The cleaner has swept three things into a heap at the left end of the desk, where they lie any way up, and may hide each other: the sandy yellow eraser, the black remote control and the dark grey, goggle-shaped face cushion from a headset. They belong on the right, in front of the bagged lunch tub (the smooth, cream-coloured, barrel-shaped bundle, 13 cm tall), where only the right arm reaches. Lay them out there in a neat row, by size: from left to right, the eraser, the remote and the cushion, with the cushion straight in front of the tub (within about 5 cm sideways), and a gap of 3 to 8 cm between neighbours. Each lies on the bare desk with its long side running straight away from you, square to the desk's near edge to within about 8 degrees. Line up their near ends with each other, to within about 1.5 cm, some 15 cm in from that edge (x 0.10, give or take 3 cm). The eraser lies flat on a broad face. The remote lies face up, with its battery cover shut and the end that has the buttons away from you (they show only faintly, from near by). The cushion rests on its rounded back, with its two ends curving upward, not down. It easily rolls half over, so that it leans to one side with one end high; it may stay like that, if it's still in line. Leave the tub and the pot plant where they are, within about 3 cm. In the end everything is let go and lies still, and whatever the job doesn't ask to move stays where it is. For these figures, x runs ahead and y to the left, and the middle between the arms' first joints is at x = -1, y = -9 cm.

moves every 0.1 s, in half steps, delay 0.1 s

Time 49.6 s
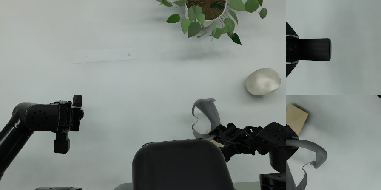C580 R570770257462592511453471583010e644656224 L434772278501599517400500506036e393684213

R560502497498498496492 L574498512500492498490
R560502499 L574500512500492498490
R560500499 L572500511502492498490
R562502499 L572502509502492498490
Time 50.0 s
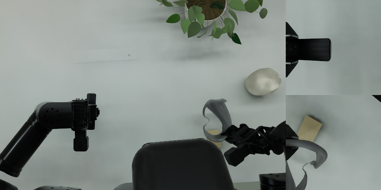C580 R581770256463592510452472583010e645649224 L448772280500599517400500500036e400693215

R560502497 L574502510500492498490
R560502497500498498492 L574502510500492498490
R560500497 L572504511500490500490
R562500499 L572504509500490500490
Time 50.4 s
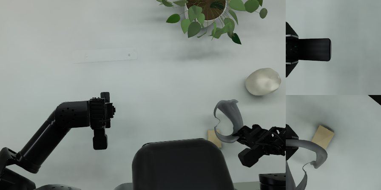C580 R592770256463592510451472583010e645643224 L463773282499599517400500493036e409701218

R560500499498498498492 L572506509500492498490
R560502499 L570508509500492500490
R560502501 L570508509500490500490
R560502497 L572508509500492498490
